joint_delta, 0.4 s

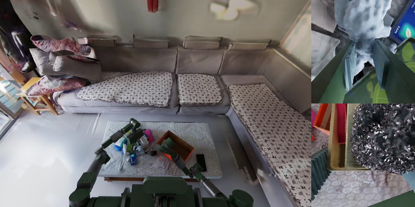R joints 140 -106 -128 -93 -2 129 58, 432 -54 162, 40 -14 -91, -35 -94 -1, 73. L joints -139 -83 146 -69 -60 103 83, 517 194 61, -30 -11 -95, -72 68 15, 20. Camera -75 43 1275, 68 -1 -73, 1 -100 2

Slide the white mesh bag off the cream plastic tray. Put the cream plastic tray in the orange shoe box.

R491551615509427528511489 L541515519398571496637493
